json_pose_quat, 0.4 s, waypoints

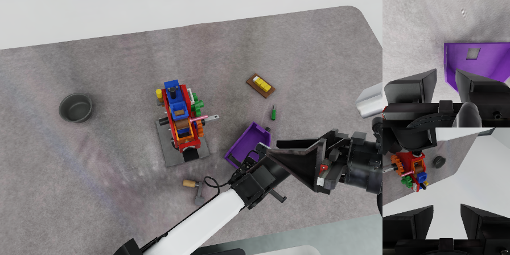R 251 -144 402, 49 72 -50, -35 68 64, 40. L 284 -212 49, 31 -39 -86, 78 62 0, 27. Camera 162 1 748, 38 -6 -92, -16 -99 0
{"right": {"position": [0.251, -0.144, 0.402], "rotation": [0.311, -0.059, 0.863, 0.394], "gripper": 0.040}, "left": {"position": [0.284, -0.212, 0.049], "rotation": [0.233, 0.419, 0.870, -0.114], "gripper": 0.027}}

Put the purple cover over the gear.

{"right": {"position": [0.210, -0.143, 0.393], "rotation": [0.391, -0.154, 0.825, 0.379], "gripper": 0.039}, "left": {"position": [0.292, -0.219, 0.027], "rotation": [0.232, 0.417, 0.872, -0.112]}}
